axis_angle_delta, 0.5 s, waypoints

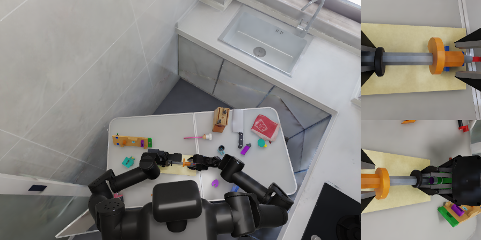R 270 -88 95, 12 72 -69, 99 -17 0, 31. L 295 46 71, -4 -23 -97, -99 17 0, 18. Camera 76 -20 1373, 35 -2 -93, -8 -100 0

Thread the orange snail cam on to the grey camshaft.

right position: -1.3 -4.1 10.1; rotation: -0.73 0.57 -0.36 0.3; gripper: 3.5
left position: 0.0 0.3 -0.1; rotation: 0.75 0.01 0.66 0.7; gripper: 0.3
